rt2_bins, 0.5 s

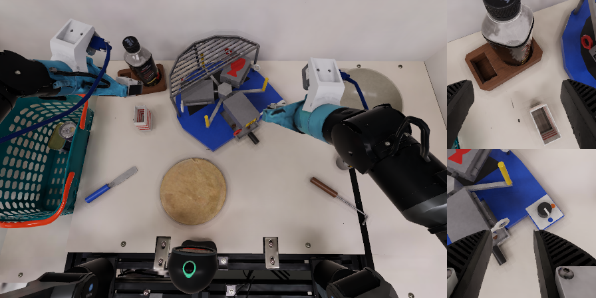R 375 -167 155, 58 13 -81, 5 -99 -13, 40. L 459 235 152, 59 -19 -79, -35 -93 -3, 85. Camera 145 -25 588, 30 0 -95, 1 -100 0

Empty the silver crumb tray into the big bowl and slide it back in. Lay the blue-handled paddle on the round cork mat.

0 119 134 111 113 105 153 146 84 140 112 144 154 106 66
